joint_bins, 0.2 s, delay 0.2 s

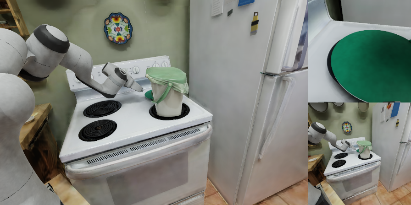R joints 51 70 -41 -77 -10 163 120, 765 273 74, 66 -29 -69, -41 -91 0, 41. Camera 33 -436 438, 70 57 -43, 59 -80 -9

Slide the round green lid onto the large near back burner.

115 137 132 147 127 124 125 134
